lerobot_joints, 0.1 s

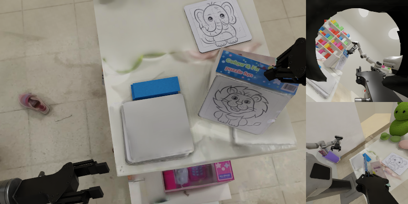R joints 56 58 -91 -38 -70 -111 131, 384 -223 207, 3 68 -74, 84 -41 -34, 3. L joints -16 -88 108 60 23 98 -113, 257 93 196, -2 -97 25, -73 19 65, 49. Camera 197 13 749, 30 -5 -95, -17 -99 0
{"right_j1.pos": 56.3, "right_j2.pos": 57.8, "right_j3.pos": -91.4, "right_j4.pos": -37.8, "right_j5.pos": -70.0, "right_j6.pos": -111.5, "right_j7.pos": 131.3, "right_grip.pos": 5, "left_j1.pos": -16.2, "left_j2.pos": -88.1, "left_j3.pos": 107.9, "left_j4.pos": 60.3, "left_j5.pos": 23.0, "left_j6.pos": 97.8, "left_j7.pos": -113.0, "left_grip.pos": 79}

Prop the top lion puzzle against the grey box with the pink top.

{"right_j1.pos": 55.4, "right_j2.pos": 56.0, "right_j3.pos": -92.7, "right_j4.pos": -45.0, "right_j5.pos": -69.9, "right_j6.pos": -108.5, "right_j7.pos": 132.9, "right_grip.pos": 0, "left_j1.pos": -16.2, "left_j2.pos": -88.1, "left_j3.pos": 107.9, "left_j4.pos": 60.4, "left_j5.pos": 23.0, "left_j6.pos": 97.7, "left_j7.pos": -113.1, "left_grip.pos": 81}
